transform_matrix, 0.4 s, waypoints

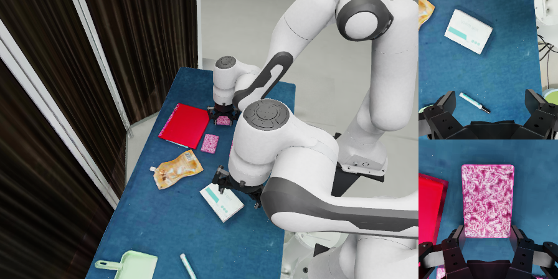R 526 -191 25, -2 -2 -100, -95 -30 2, 55. L 337 242 313, 3 1 -100, -100 3 -3, 85. Camera 305 536 975, 21 -53 -82, -93 -37 1
right matrix: 0.304 -0.953 -0.015 0.526 -0.953 -0.304 -0.018 -0.191 0.012 0.020 -1.000 0.025; gripper: 0.055
left matrix: -0.027 -0.999 0.033 0.337 -1.000 0.027 0.009 0.242 -0.010 -0.032 -0.999 0.313; gripper: 0.085

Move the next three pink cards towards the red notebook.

right matrix: 0.328 -0.945 -0.001 0.534 -0.945 -0.328 0.002 -0.193 -0.002 0.000 -1.000 0.016; gripper: 0.014
